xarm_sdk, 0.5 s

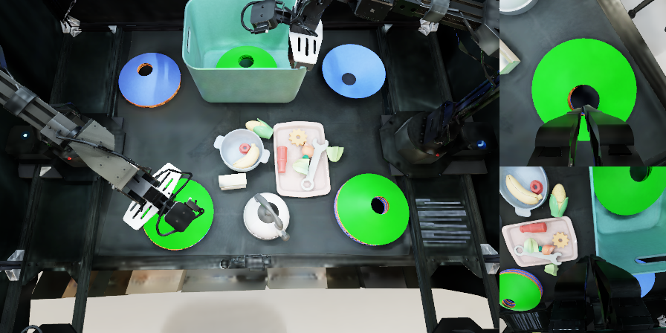R 111 -93 237, 1 14 -99, 99 -10 0, 0. L -185 207 91, -8 -13 -99, -82 57 -1, 0. Camera -318 18 814, 31 -1 -95, -1 -100 1
right.set_servo_cartesian([111.3, -92.6, 236.7, 180.0, -8.0, 84.2])
right.set_gripper_position(0)
left.set_servo_cartesian([-184.8, 206.6, 91.3, -179.6, -8.7, -125.1])
left.set_gripper_position(0)

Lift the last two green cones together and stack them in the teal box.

right.set_servo_cartesian([62.0, -131.1, 236.1, 180.5, -8.7, 94.1])
left.set_servo_cartesian([-185.0, 206.3, 91.6, -179.6, -8.7, -125.1])
